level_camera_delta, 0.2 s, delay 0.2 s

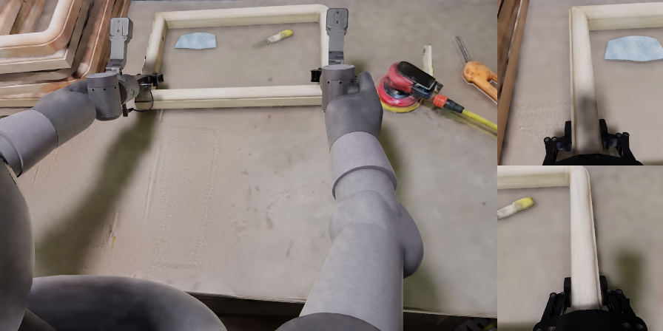R 99 838 716, 3 67 75, 100 1 -4, 35. L -348 840 742, 3 66 75, 100 0 -5, 35. Camera 876, -10 87 49, 99 11 0

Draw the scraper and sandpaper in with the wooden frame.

R497507479492500499465 L496510478492500500465
